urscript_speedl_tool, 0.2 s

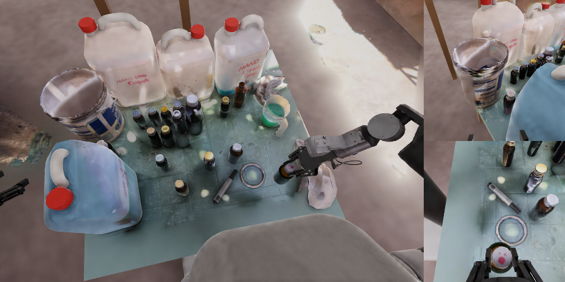R 239 650 202, -63 76 -14, -21 1 98, 29. L -507 549 140, 25 58 78, 96 -1 -30, 70. Camera 834, 0 91 41, 100 0 0

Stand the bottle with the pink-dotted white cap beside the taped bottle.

speedl(in_tool([0.003, 0.000, -0.002, 0.00, 0.00, 0.00]), a=5) # right
rq_move(255) # right
speedl(in_tool([0.000, 0.000, 0.000, 0.00, 0.00, 0.00]), a=5) # left
rq_move(0) # left
